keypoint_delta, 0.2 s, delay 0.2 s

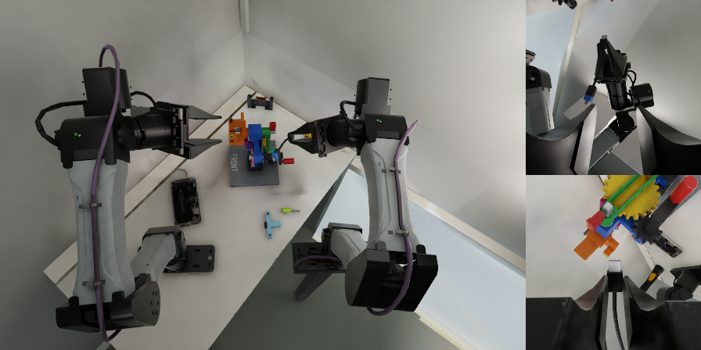R 83 602 419, -56 68 48, 17 66 -74, 15. L -92 497 362, 65 56 52, 5 -71 70, 42. Camera 837, 1 88 47, 100 -1 0

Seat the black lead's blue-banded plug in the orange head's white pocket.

R459494511503498502494479524 L502504500510498487511490493
